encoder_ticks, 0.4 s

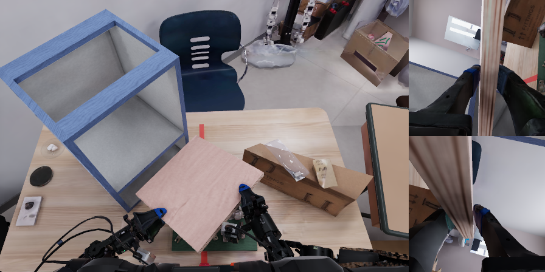R joints 12 65 -78 124 -61 -12 -53, 253 -103 228, 92 31 -24, 17 22 96, 17. L joints 10 -53 42 78 21 43 -56, 204 111 184, 50 -86 11, -19 -24 -95, 16. Camera -2 1 925, 52 0 -85, -2 -100 -1
2186,2787,1156,3454,1359,1910,1446,17,2157,1443,2522,2940,2285,2539,1413,16

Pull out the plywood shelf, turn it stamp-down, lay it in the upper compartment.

2052,2691,1225,3346,1219,1778,1434,0,2254,1397,2387,3003,2388,2553,1445,0
